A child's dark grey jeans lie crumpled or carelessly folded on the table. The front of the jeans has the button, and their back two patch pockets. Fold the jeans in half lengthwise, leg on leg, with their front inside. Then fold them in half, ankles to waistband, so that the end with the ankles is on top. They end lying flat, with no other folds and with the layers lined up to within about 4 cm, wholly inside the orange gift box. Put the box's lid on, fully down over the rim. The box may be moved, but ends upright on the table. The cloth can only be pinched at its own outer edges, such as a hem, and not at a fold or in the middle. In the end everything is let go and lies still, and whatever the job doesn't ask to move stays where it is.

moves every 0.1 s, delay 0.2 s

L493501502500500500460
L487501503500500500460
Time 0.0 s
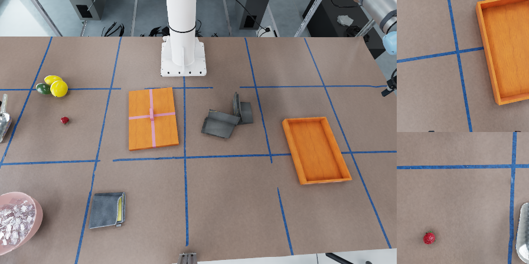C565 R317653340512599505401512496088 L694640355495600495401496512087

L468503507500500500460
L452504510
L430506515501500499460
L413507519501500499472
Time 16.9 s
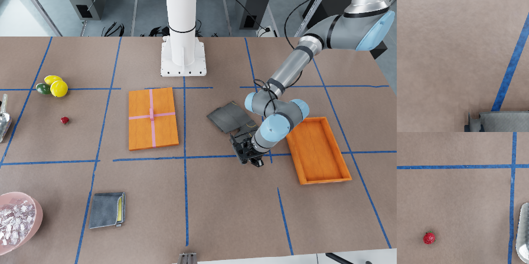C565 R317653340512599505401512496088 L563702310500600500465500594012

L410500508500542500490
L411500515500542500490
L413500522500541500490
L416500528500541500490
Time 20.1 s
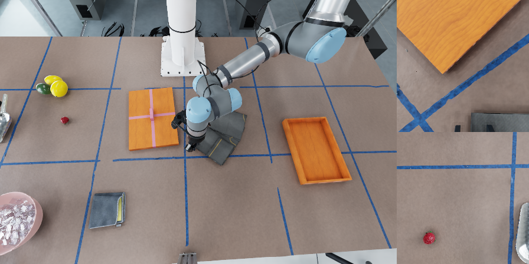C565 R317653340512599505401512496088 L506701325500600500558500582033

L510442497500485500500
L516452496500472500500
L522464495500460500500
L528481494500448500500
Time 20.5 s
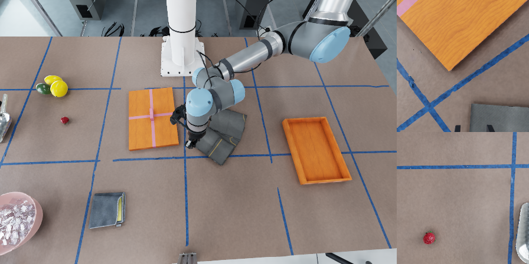C565 R317653340512599505401512496088 L507689324500600500554500584033

L532494494500438500500
L535504493500432500500
L537509493500429500500
L537512492500427500500
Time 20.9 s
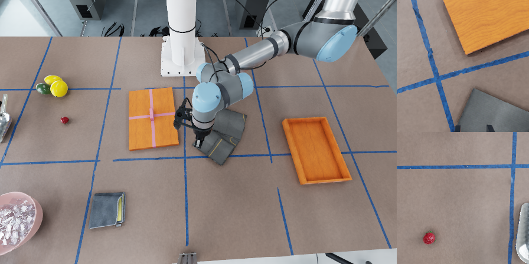C565 R317653340512599505401512496088 L512683323500600500517500599033

L537513492500427500500
L534512493500433500500
L531511493500438500500
L526509494500451500500
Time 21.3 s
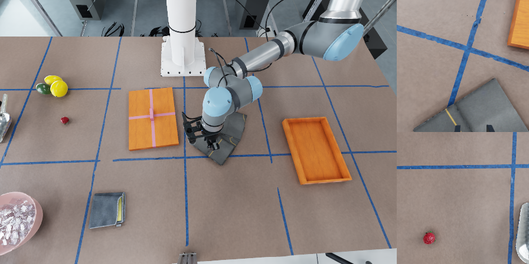C565 R317653340512599505401512496088 L520686322500600500459500591033

L521507495500462500500
L515505496500475500500
L510504497500485500500
L507502498500492500500
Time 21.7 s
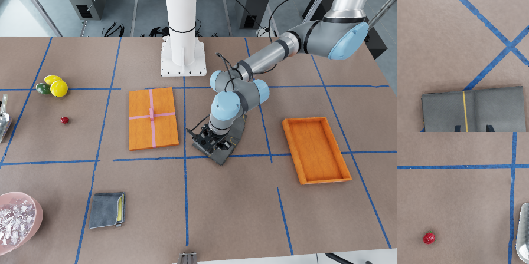C565 R317653340512599505401512496088 L526688321500600500424500565033

L505502498500496500500
L504501499
L504501499
L503501499
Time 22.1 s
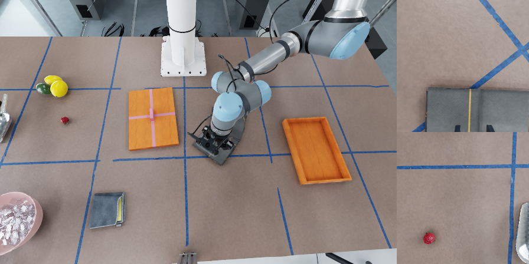C565 R317653340512599505401512496088 L527688320500600500418500557033

L503500499
hold
hold
hold
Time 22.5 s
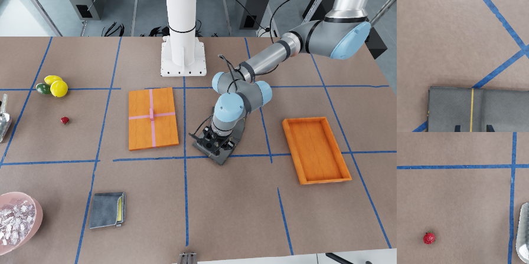C565 R317653340512599505401512496088 L528689320500600500418500557033

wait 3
L497505500
L495510500500501500500
L492520499500503500500
L489530499500504500500
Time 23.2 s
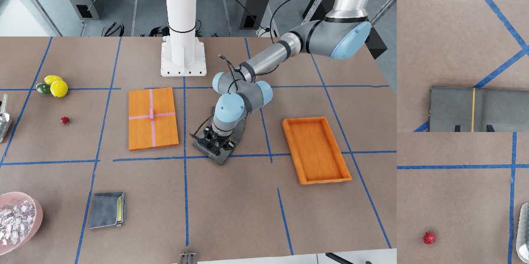C565 R317653340512599505401512496088 L528689320500600500418500557032

L489533500500504500500
L490533500500503500500
L493527501
L494521501
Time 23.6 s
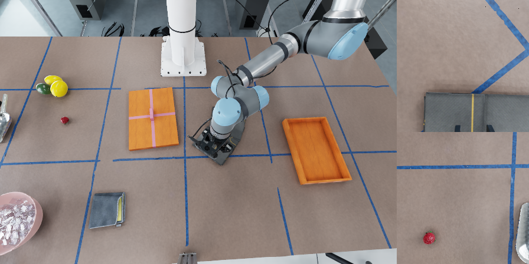C565 R317653340512599505401512496088 L527695319500600500419500559032

L496514502
L496509502
L497505502
L497503502
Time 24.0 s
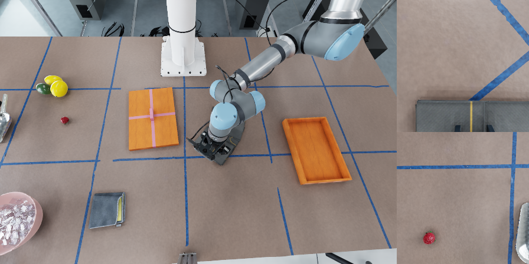C565 R317653340512599505401512496088 L526700319500600500420500560032

L497502501
L497501501
L498501501
L498501501
hold
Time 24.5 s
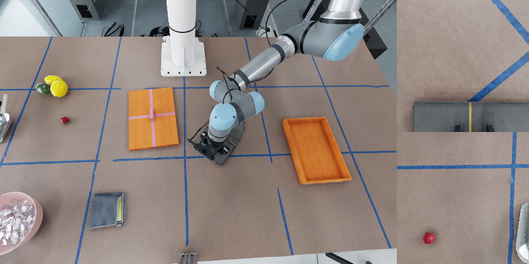C565 R317653340512599505401512496088 L526701319500600500420500560032

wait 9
L501501500
L501502500
L501503500
L501504500
L501505500
L501506500
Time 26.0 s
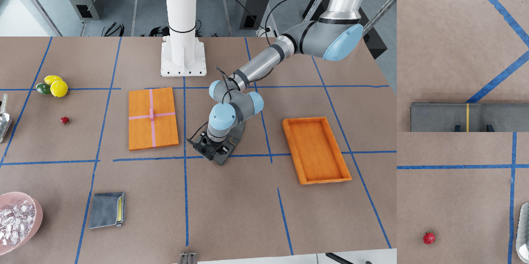C565 R317653340512599505401512496088 L525701320500600500420500560032

L500506500
L500506501
L500500500
L500500500
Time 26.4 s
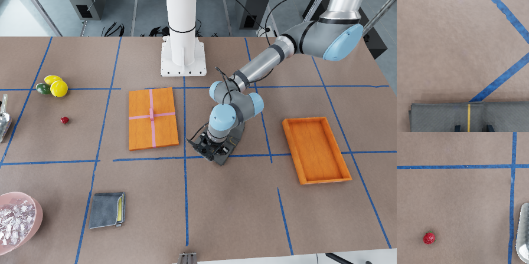C565 R317653340512599505401512496088 L525702319500600500420500560032

L500499501
L500498501
L500497501
L500496500
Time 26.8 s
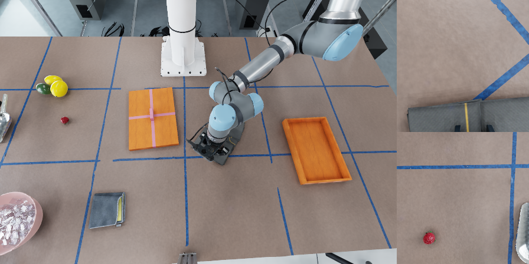C565 R317653340512599505401512496088 L525702319500600500420500560032

L500497500
L500497499
L500498499
L501497499
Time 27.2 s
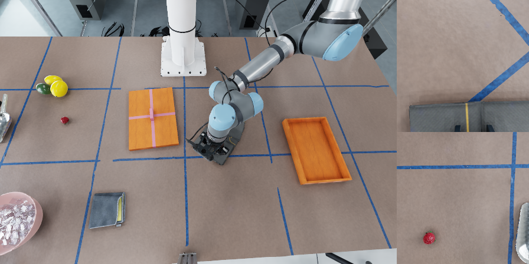C565 R317653340512599505401512496088 L525701319500600500420500560032

L501498499
L500498499
hold
hold
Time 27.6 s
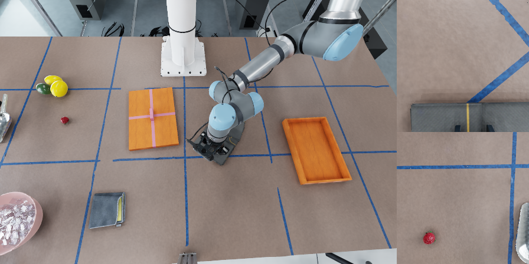C565 R317653340512599505401512496088 L525701319500600500420500560032

hold
L500500500500500500468
L500500500500500500468
L500500500500500500468
hold
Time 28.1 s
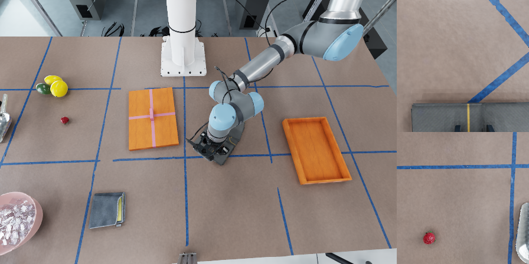C565 R317653340512599505401512496088 L525701319500600500420500560032

L500500500500500500481
L500500500500500500489
L500500500500500500489
L501497499500500501489
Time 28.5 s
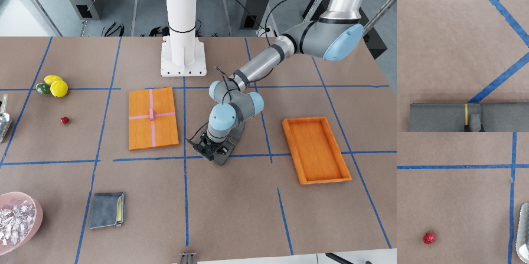C565 R317653340512599505401512496088 L525701319500600500420500560012

L501493499
L503485498500500503490
L505478497500500504490
L508467495501501506490
L509458494501501507490
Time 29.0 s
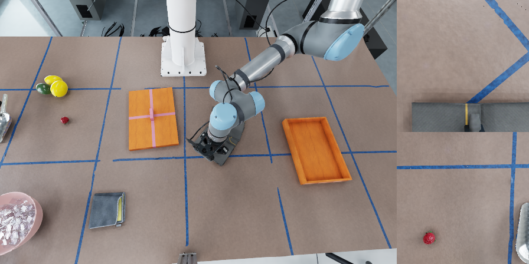C565 R317653340512599505401512496088 L525699319499600500420499560012

L511446493502502509490
L512437492502502510490
L513425492502503511490
L513416491502504512490
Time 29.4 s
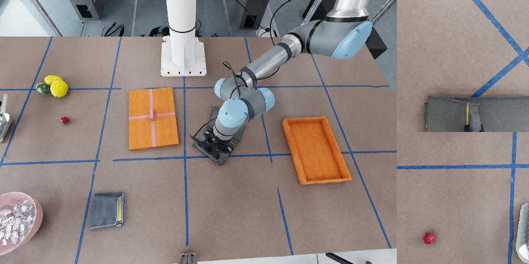C565 R317653340512599505401512496088 L527689317493600501421494561012

L513408492501505512490
L513402492501505513490
L512398493501506512490
L511396494501507512490
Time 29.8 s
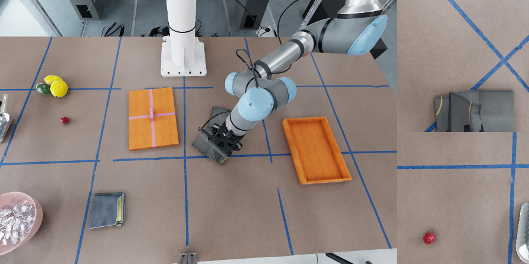C565 R317653340512599505401512496088 L530670315484599503424485563012

L510395494501507511490
L510395494500508510490
L509394493500509510490
L510394493500509509490
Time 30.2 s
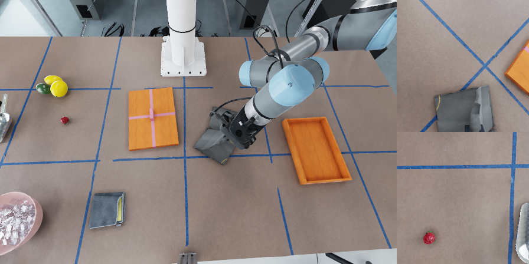C565 R317653340512599505401512496088 L533646313474596505429477566012

L511394492500510508490
L513394491499510507490
L515395489499511506490
L517395488498511506490
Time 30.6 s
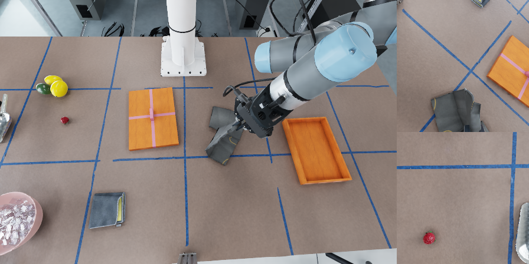C565 R317653340512599505401512496088 L535620311468594507436472571012

L520397485498512505490
L523399483498513504490
L527402480499513503490
L531406478499514503490
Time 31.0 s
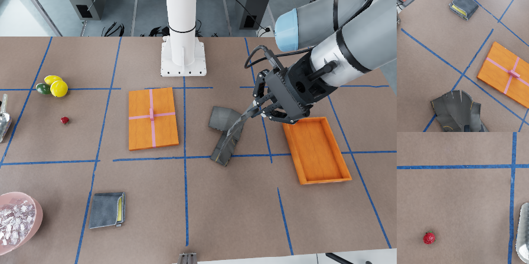C565 R317653340512599505401512496088 L539596308464593510444470577012

L532413477499513502490
L532419477499513502490
L531429478499512502490
L529438479499511502490
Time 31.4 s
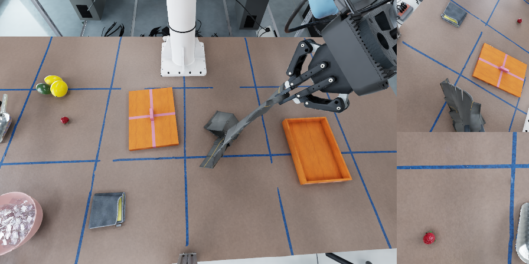C565 R317653340512599505401512496088 L546573303463592513454470584012

L526449482500510501490
L524458483500508501490
L519468487500507500490
L516476489500505500490
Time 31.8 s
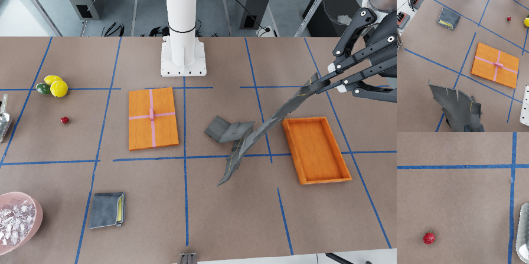C565 R317653340512599505401512496088 L554558298464592516462470588012

L510485493500503500490
L506491496
L503495498
L502497499
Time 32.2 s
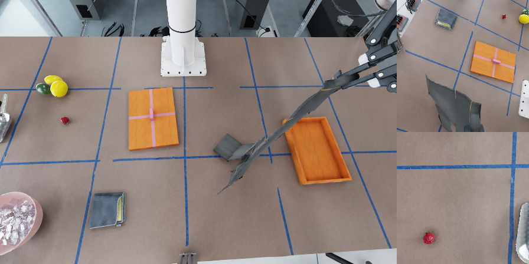C565 R317653340512599505401512496088 L558552295464592517467470589012

hold
hold
hold
hold
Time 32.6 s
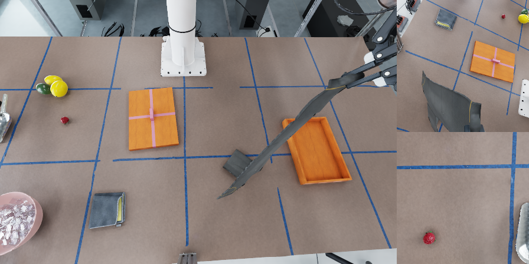C565 R317653340512599505401512496088 L558551295464592518467470589012

hold
hold
hold
hold
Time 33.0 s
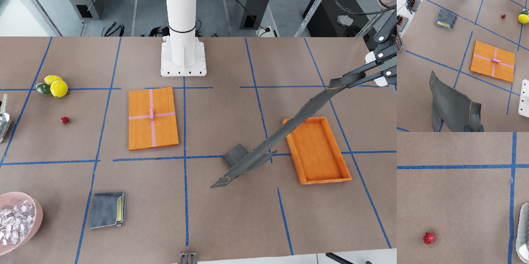C565 R317653340512599505401512496088 L558551295464592518467470589012

hold
hold
hold
hold
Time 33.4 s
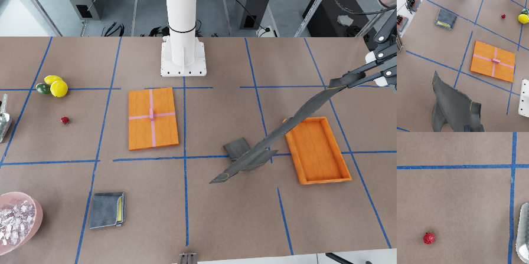C565 R317653340512599505401512496088 L558551295464592518467470589012

hold
hold
hold
hold
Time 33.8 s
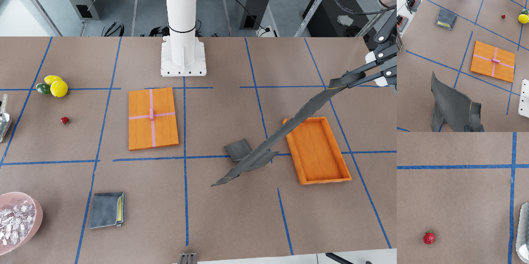C565 R317653340512599505401512496088 L558551294464592518467470589012

hold
hold
hold
hold
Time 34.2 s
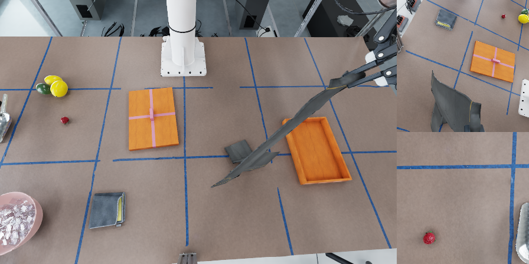C565 R317653340512599505401512496088 L558551295464592518467470589012

hold
hold
hold
hold
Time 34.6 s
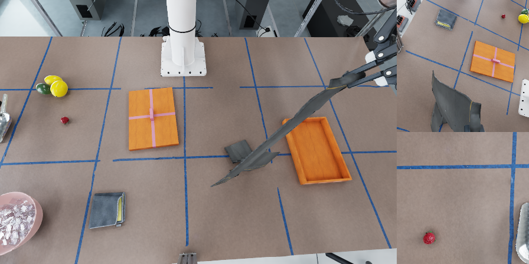C565 R317653340512599505401512496088 L558551295464592518467470589012

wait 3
L500504502
L500507504500501500490
L500514510499503500490
L499521515499504499490
L499532523499506499490
L499540530498507499490
L500548539498509499490
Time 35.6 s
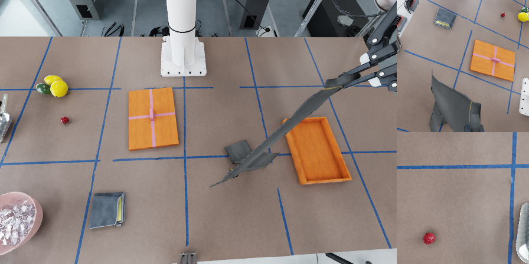C565 R317653340512599505401512496088 L558553296465592518468471590012

L500553546498509499490
L500556553497509499490
L500557559497509499490
L500556565497509499490
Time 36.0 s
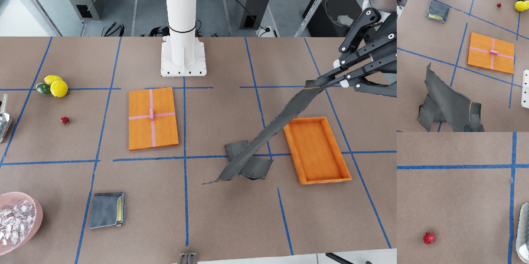C565 R317653340512599505401512496088 L558564305467592518474472593012

L500555571497509499490
L500555576498509499490
L500555580498509499490
L500556584498509499490
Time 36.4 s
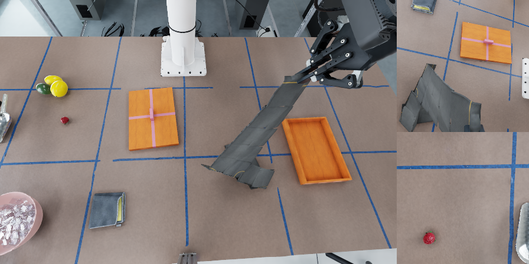C565 R317653340512599505401512496088 L559577319469593518481475595012

L500557586498508499490
L501560587498508499490
L501562587498508499490
L501565585499507498490
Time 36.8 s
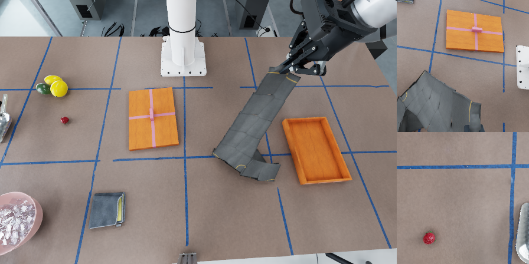C565 R317653340512599505401512496088 L559591339471594519488477596012

L501568583499507498490
L500570581499506497490
L500572580498505497490
L500574578498505497490
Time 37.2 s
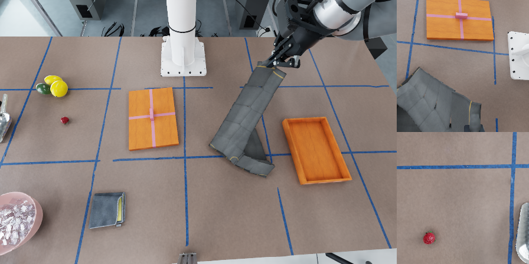C565 R317653340512599505401512496088 L559607359473594520493478597012

L500575577498504497490
L500576576497504496490
L500577574496503496490
L500578572495502495490
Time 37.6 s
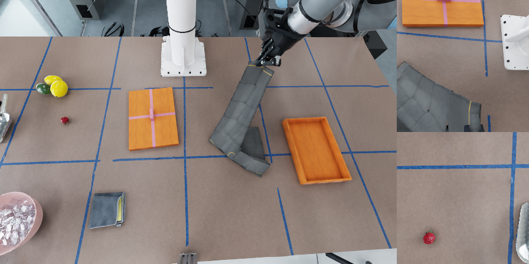C565 R317653340512599505401512496088 L559625378477595519497479598012

L500580570494501494490
L500582568493500493490
L500583566492500491490
L501585563491500490490
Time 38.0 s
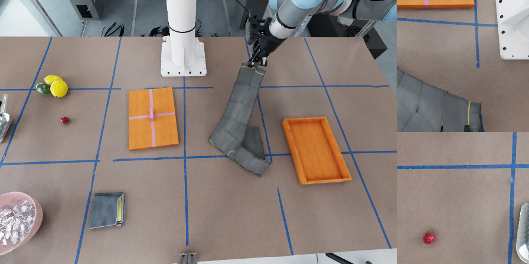C565 R317653340512599505401512496088 L560644395482597516498483599012

L501586562490499490490
L501587558490499490490
L501587555491499490490
L501582548492499491490
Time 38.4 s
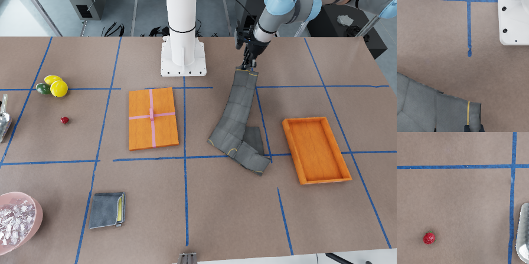C565 R317653340512599505401512496088 L560664410490599509497490599012

L501578543493500492490
L501567534495500494490
L501557527496500496490
L501544519498500498490
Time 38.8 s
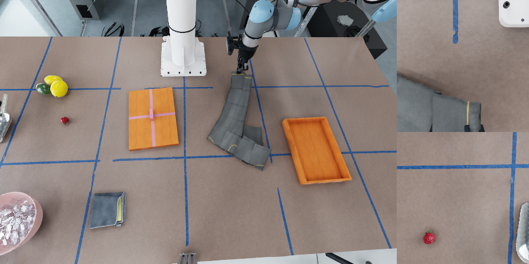C565 R317653340512599505401512496088 L560684422497600503495497600012

L499532513
L499521508
L499513505
L499507503
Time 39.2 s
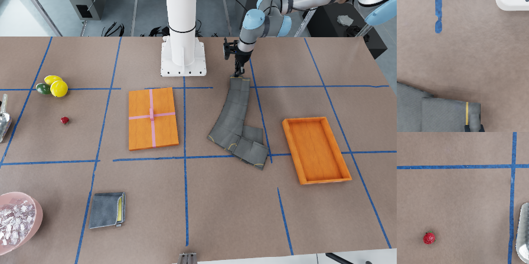C565 R317653340512599505401512496088 L561696427500600500495500600012

L499504502
L499502501
hold
hold
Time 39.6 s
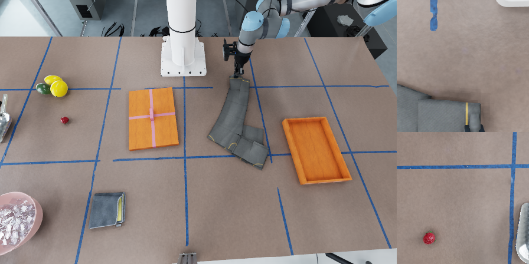C565 R317653340512599505401512496088 L561698428500600500495500600012

hold
hold
hold
hold
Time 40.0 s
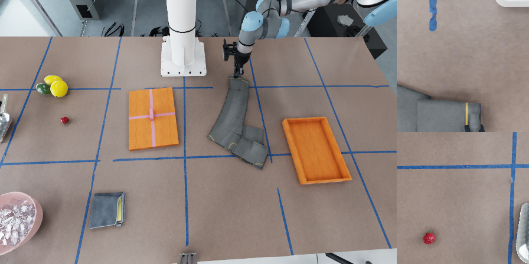C565 R317653340512599505401512496088 L560698428500600500495500600012

L500496498
L500493497
L500485492502500501490
L500477488503500502490
L500466482504500502490
L501457477505499503490
L502446471506499503490
L501438465507499504490
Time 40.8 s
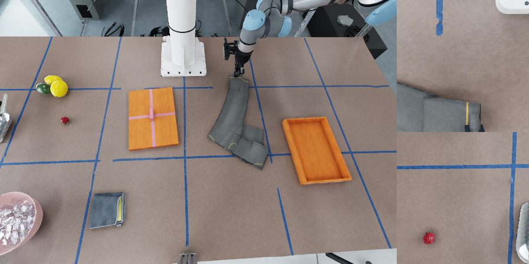C565 R317653340512599505401512496088 L560693426499600502495498600012

L501428457508499505490
L500420451508499505490
L501413445508499506490
L501409441508499506490
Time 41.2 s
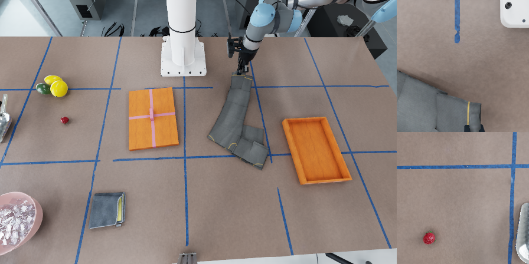C565 R317653340512599505401512496088 L560680418496600508495492600012

L501407437507499506490
L501407435507499506490
L501407433506499506490
L501407431505499505490
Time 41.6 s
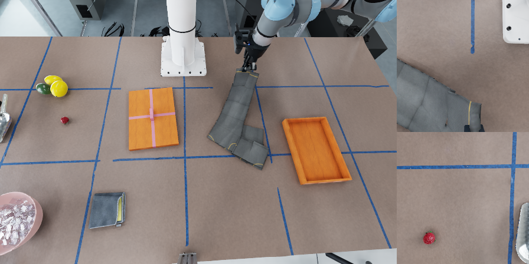C565 R317653340512599505401512496088 L560659404492599515495485599012

L501408430504498505490
L501408429504498505490
L501410428503498505490
L501410427503498505490
